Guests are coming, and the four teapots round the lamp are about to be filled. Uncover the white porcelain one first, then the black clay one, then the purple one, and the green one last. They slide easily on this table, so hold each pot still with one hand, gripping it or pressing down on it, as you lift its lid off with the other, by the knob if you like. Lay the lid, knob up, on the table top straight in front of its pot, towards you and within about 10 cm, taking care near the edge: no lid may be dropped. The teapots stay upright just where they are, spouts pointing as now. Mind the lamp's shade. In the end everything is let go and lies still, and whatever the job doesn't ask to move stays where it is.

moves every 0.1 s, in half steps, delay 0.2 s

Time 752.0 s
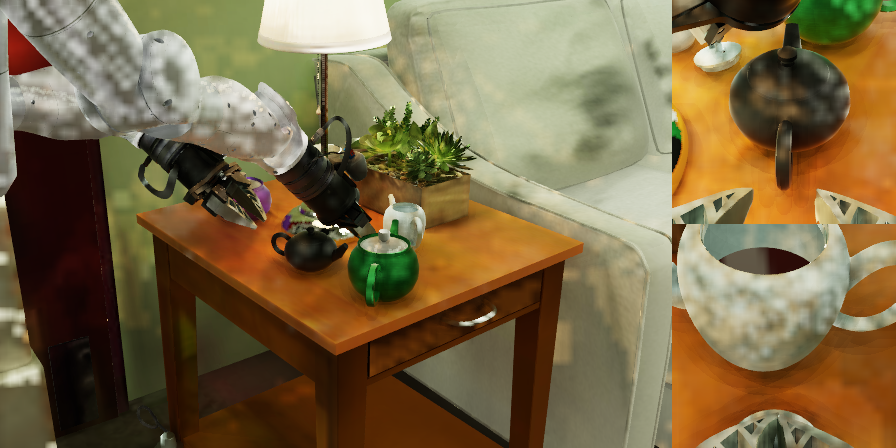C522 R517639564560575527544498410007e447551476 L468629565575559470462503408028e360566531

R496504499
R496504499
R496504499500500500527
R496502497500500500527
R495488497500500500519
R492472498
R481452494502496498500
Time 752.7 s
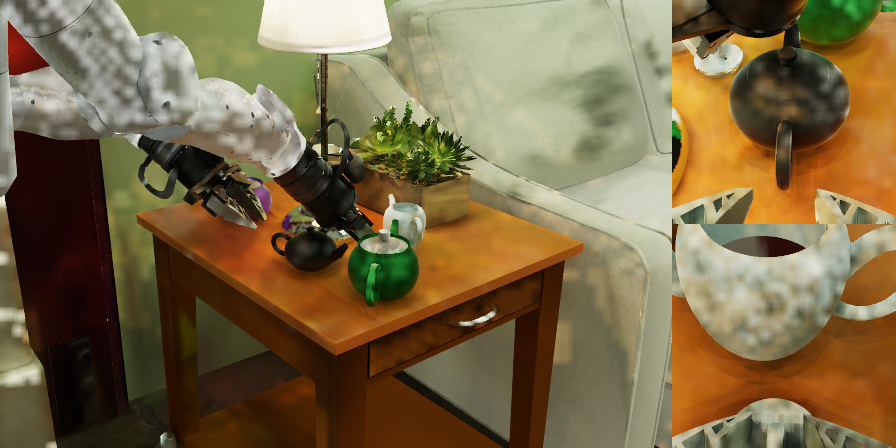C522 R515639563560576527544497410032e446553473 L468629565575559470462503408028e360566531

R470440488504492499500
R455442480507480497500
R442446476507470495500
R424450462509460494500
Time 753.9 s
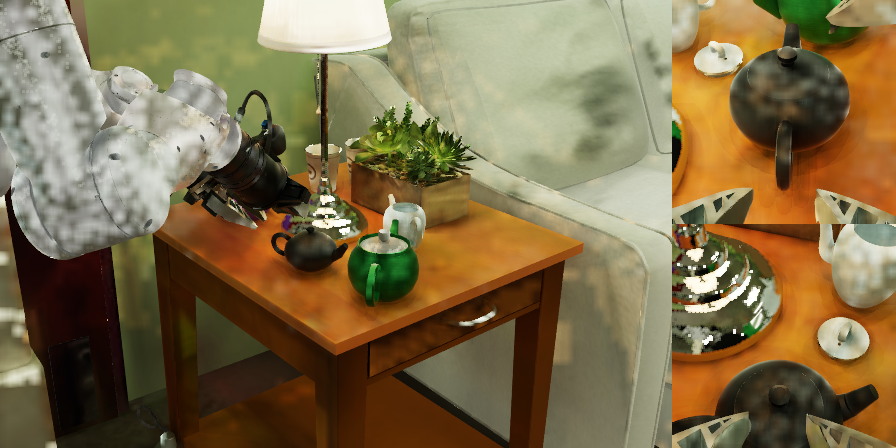C522 R485621548543568560581500442032e447564426 L468629565575559471462503408028e360566531

R504494503
R504496503
R504496503
R504496503
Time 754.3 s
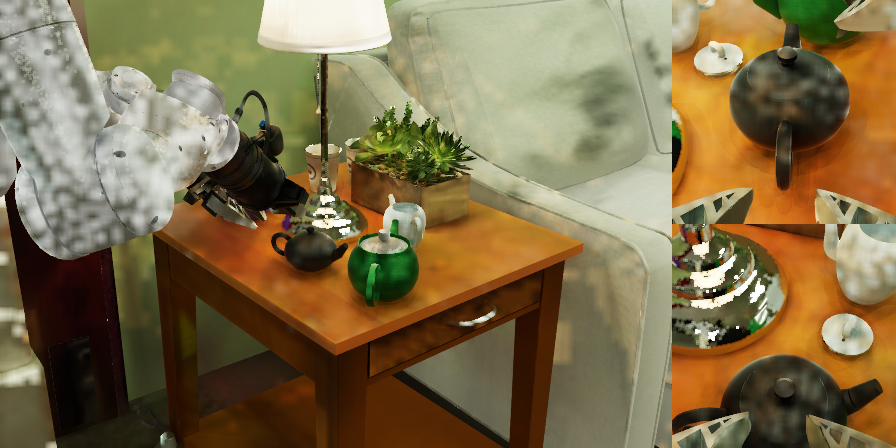C522 R485620548542568560582500442032e448564425 L468629565575559471462503408028e360566531

R504496501
R502496500
R502498500
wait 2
R507504507 L507506497
R512512513 L513512497
R520526522 L526520493
R525536530 L537526489
R525534530 L535524487
R519528526 L531520488
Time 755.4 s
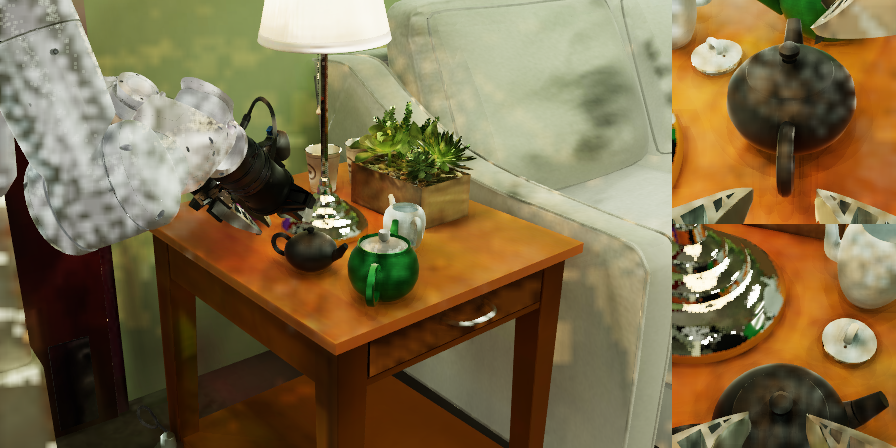C522 R489625552542568560582500442032e450564429 L472633563575559471462503408028e363566531

R512518519 L522514494
R508512512 L515508495
R503504507500500500469 L506504499500500500472
R501500504500500500468 L504502499500500500472
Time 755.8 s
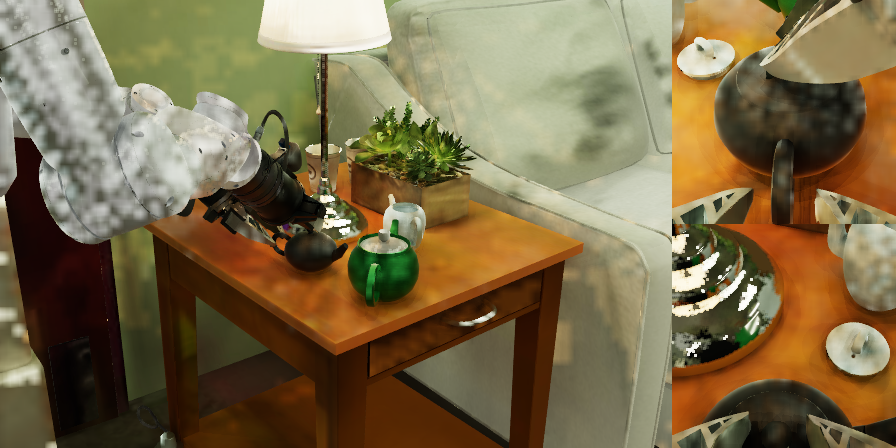C522 R492630555543568560581500442032e451563434 L477636562575559470462503408028e367566532

R500502500500500500482 L502500500502500500486
R498502498500500500489 L502500500502500500492
R498502498500500500489 L502500500500500500492
R498502498498498500489 L502500500500500500492
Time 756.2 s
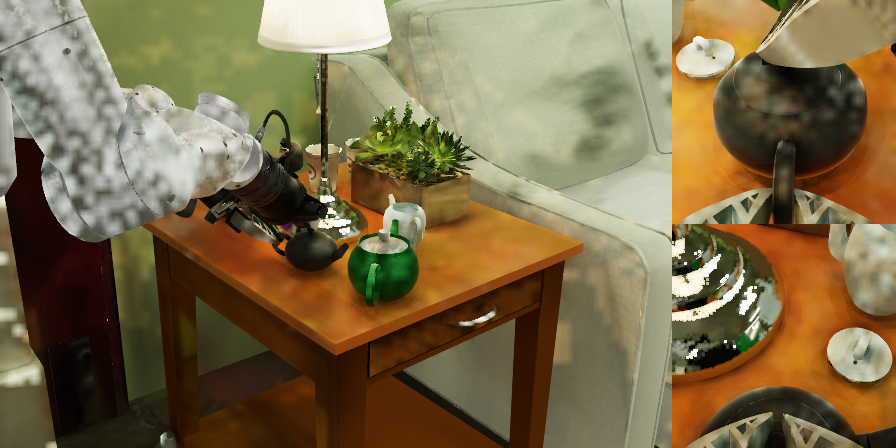C522 R492629556543567560581500442012e451563434 L477636562575559470462503408008e367566532

R498494498
R498484498
R500468500
R502458502
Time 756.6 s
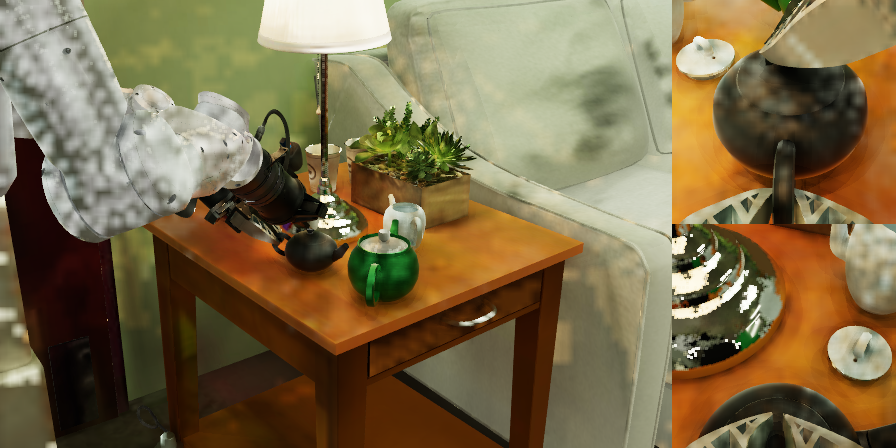C522 R491628555542568560582500443012e451563434 L477636562575559470462503408008e367566532

R504472503
R502488500
hold
hold
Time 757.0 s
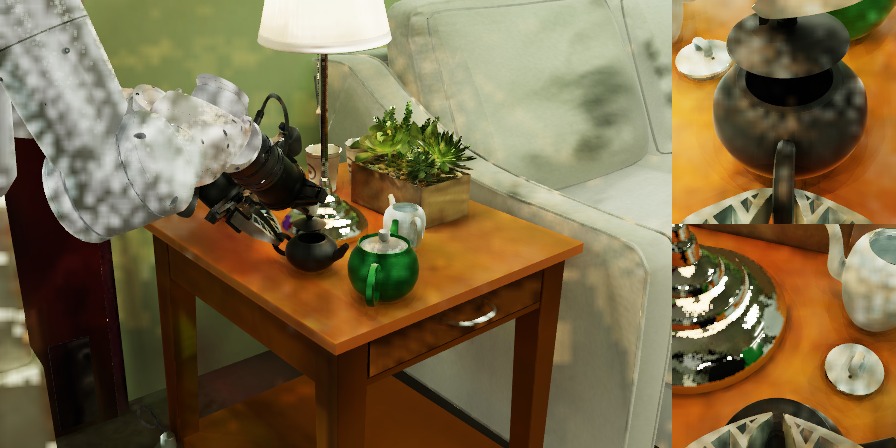C522 R491623556542568560582500443012e451563433 L477636562575559470462503408008e367566532

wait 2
R493500494
R484500489
R462502476
R444502464
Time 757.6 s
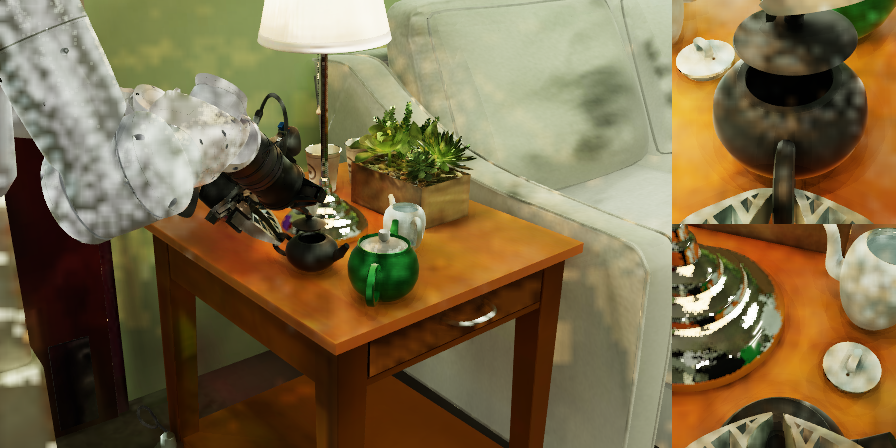C522 R491623555542568560582500442012e451563432 L477636562575559471462503408008e367566532

R436514462
R442522465
R455536470
R464546478
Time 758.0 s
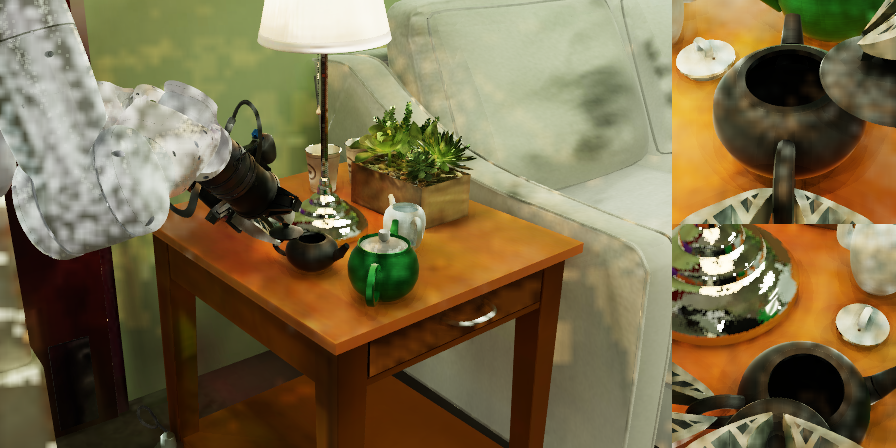C522 R481625548543568560582500442012e446565426 L477636562575559471462503408008e367566532

R479554485
R488556491
R495546497
R496538501
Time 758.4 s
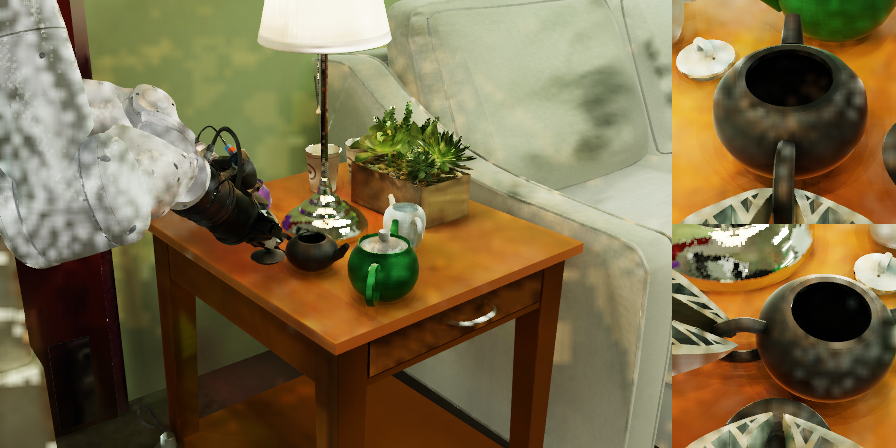C522 R475633544543567560582500442012e443565423 L477636562575559471462503408008e367566532

R497524504
R500514502
R499504504
hold
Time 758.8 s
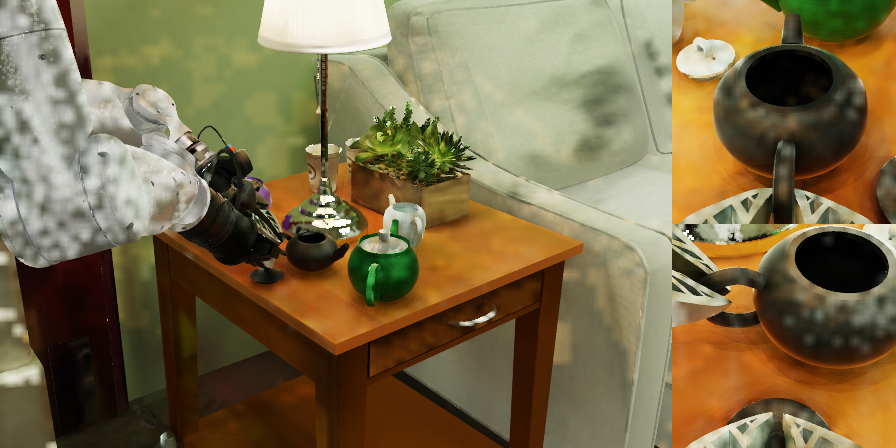C522 R475640543542568560582500442012e443565424 L477636562575559471462503408008e367566532

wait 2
R498500502500500500523 L500500500500500500524
R498500500500500500523 L498498502500500500524
R497490495500500500518 L491492504500500500517
R493482493 L485488505
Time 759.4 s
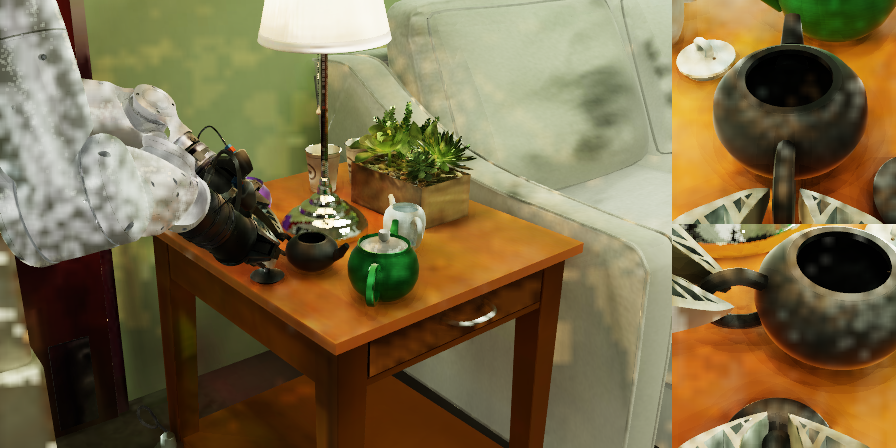C522 R475640544543568560582500442031e443565424 L477636562575559471462503408029e367566532

R488466491 L464478515
R483452492502498500500 L450468524501500504500
R480454518504494499500 L444468544506498511500
R479464541504492499500 L447468550509498514500
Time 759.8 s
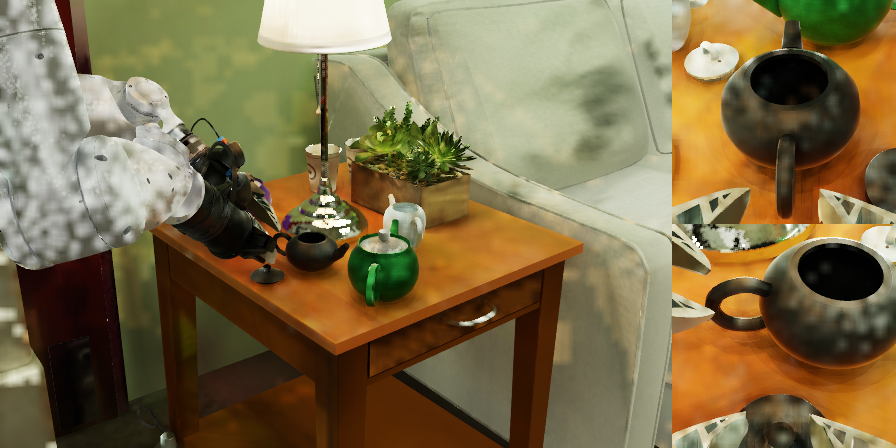C522 R472634542542568560582500443034e443565423 L471632565575560471462503408030e363566533

R472468576505488497500 L438464571514500521505
R467470599507484497500 L429460585519500528505
R465470609507482497500 L430460600520498531507
R467470610507482497500 L435464599520500531505
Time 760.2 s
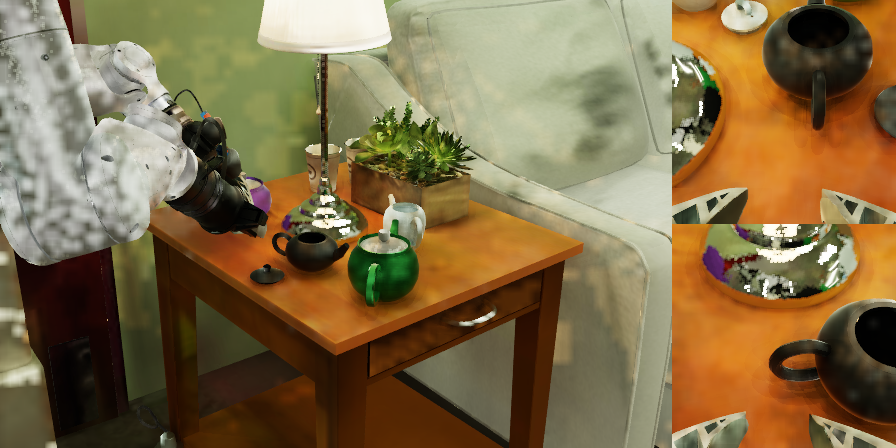C522 R467628556538565566587501450034e443566429 L458626579564574477462505408035e356563540

R468470616507482497500 L434480601520500531506e477454583
R469472618507482495500 L434490601518500530500e480448586
R470476614505482495500 L430500600518500532500
R471478610505482497500 L435500595518498532500
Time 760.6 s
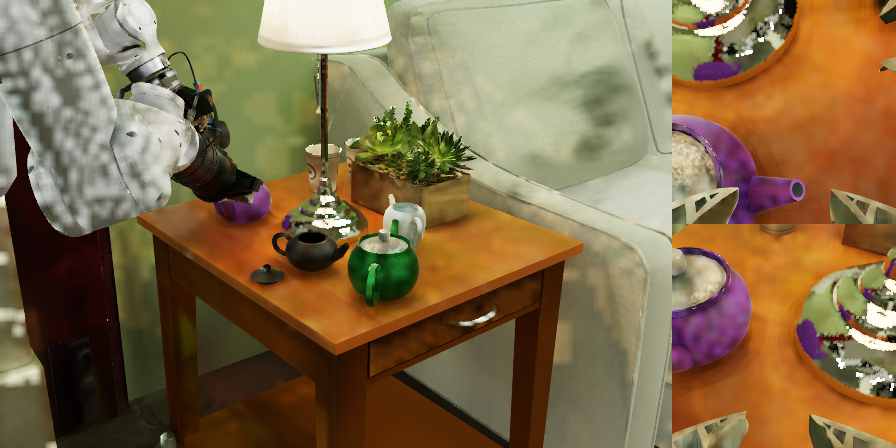C522 R461623576531562573592501460034e445565444 L446621597548587488462508408041e352557552

R479480594505486497500 L449498579513498525500
R484484576505490497500 L460498563510500520500e502458547
R489492551502492498500 L473500541507500514500e496462538
R494494531 L480502529506500509500
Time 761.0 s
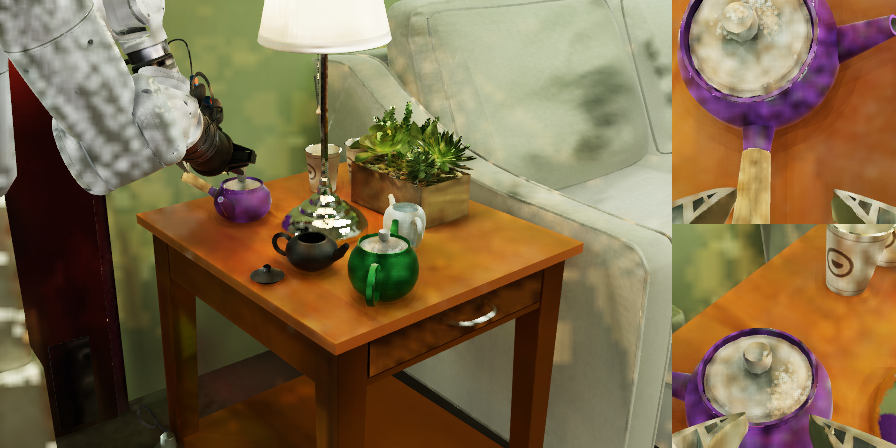C522 R455619598523558578596500472034e445560461 L433621616528596499461511409042e353548564

R499498514 L492504509
R497498505 L497502504
hold
hold
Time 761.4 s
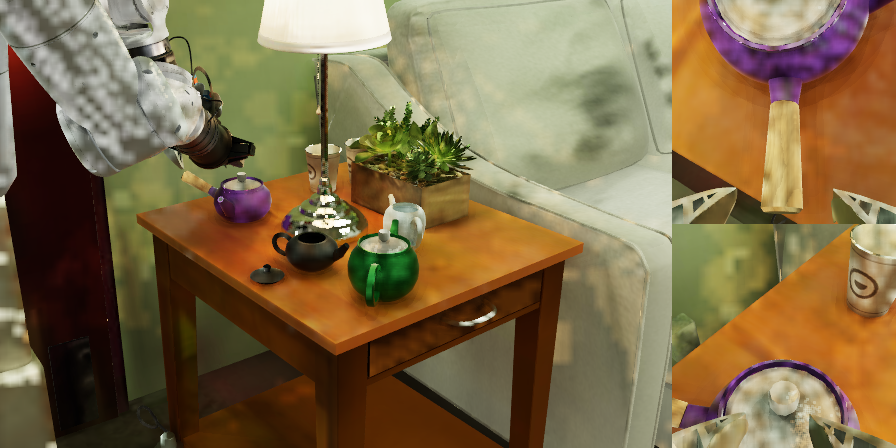C522 R454618602522558579596500473034e445558466 L430621620525597502461512409042e352545568

hold
R505504507 L500508500
R507510514 L502518502500504500500
R513522527 L508534502
R515530538 L510546502e520500504
R514530533 L511544498e517498506
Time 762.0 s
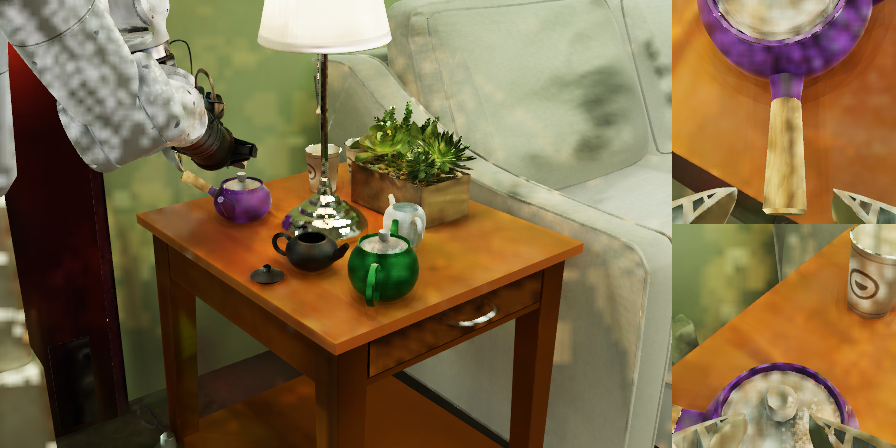C522 R455620604522557579596500474034e444556469 L431624621525597502459512409042e353545568

R510526529 L504538499
R506518520 L507524497
R504510511 L505516495
R503504505500500500466 L504506499500502500460
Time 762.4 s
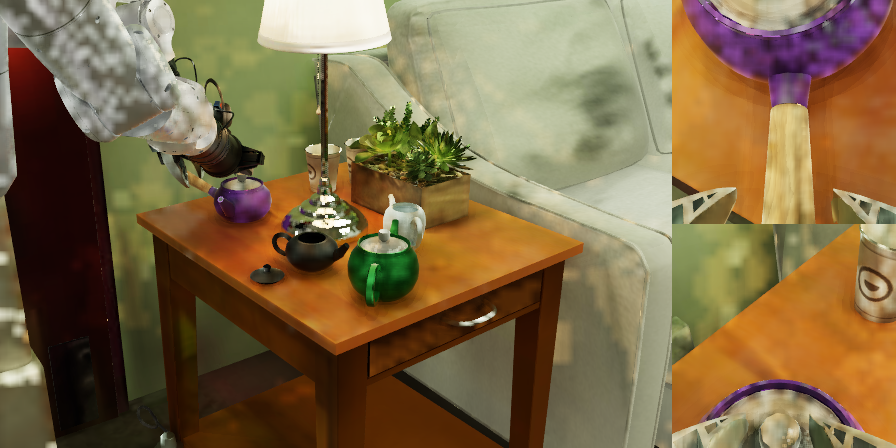C522 R457625610522557579596500474034e441551478 L432631621525597501459512410042e356545568

R502500502500500500466 L502504498498502500460
R502500500500500500480 L502502498498500500472
R500500500500500500484 L501500496500500500480
R500500500500500500484 L501500496500500500480
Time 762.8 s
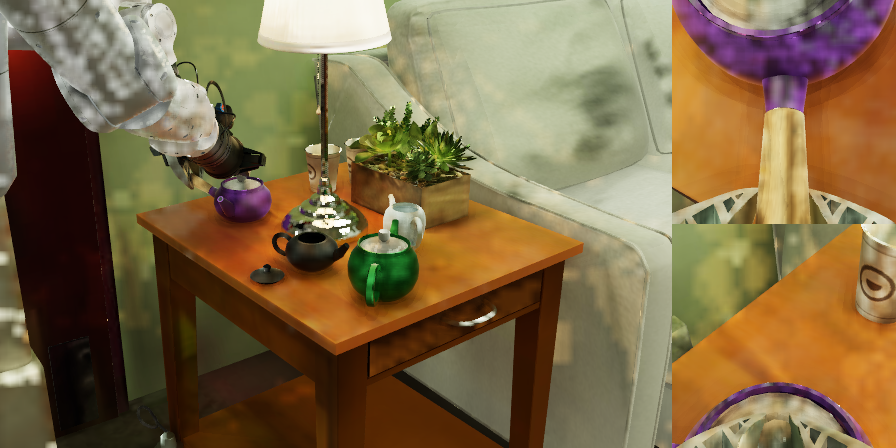C522 R458626611522557579596500474017e440549481 L433633621525597501458511410021e357546568

R500500500500500500484 L501500496500500500480
R500492500
R500482500
R500468502
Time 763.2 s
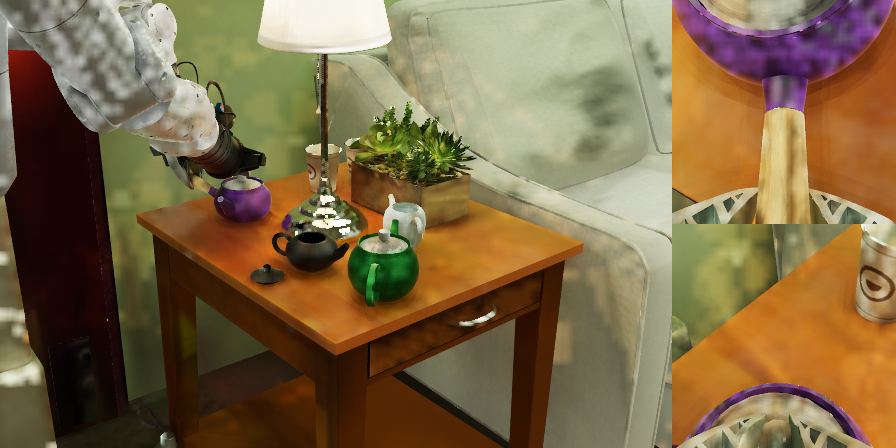C522 R458625611522558579596500474017e441550480 L433633621524597501459512410021e357546568

R500460500
R500472502
R500490500
hold
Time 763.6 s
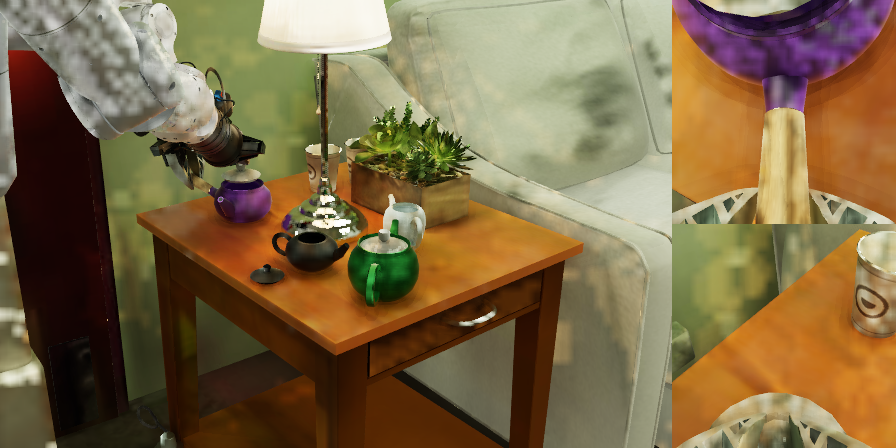C522 R457619611522557579597500474017e442551478 L433633621524597501458512410021e357546568

hold
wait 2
R489500494
R478500487
R448502473500488500490
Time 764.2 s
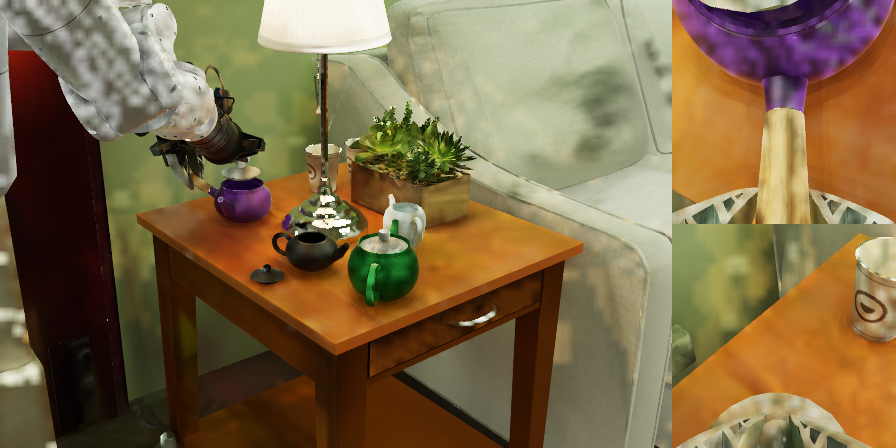C522 R457619611522557579596500474017e443552477 L433633621524597501458512410021e357546568

R426502462500478500490
R423510459500474500490
R426516462502472500490
R443534468500478500490
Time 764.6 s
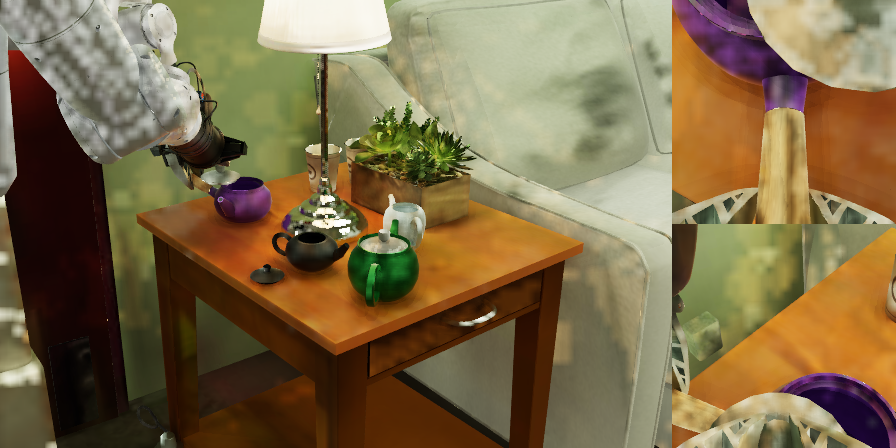C522 R447620605514558581598500483017e444556470 L433633621524597501458511410021e357546568

R460548475500484498490
R478558487500490498490
R493570493
R500560498
